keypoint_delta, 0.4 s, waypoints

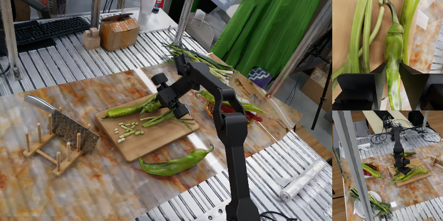R 153 763 796, -43 89 12, -65 -40 64, 22. Camera 804, 17 69 70, 97 -23 0

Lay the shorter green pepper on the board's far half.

R499501501510505489492495507
